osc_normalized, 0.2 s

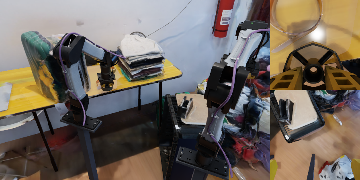R 274 -358 297, 44 1 -90, -1 -100 -2, 93. L 294 320 48, 27 19 -94, 59 -80 0, 25. Camera -568 -247 721, 75 33 -57, 40 -92 0

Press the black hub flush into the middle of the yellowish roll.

[0.000, 0.000, 0.000, 0.000, 0.000, 0.000, -1.00, 0.103, 0.047, 0.078, 0.023, 0.002, -0.047, 1.00]
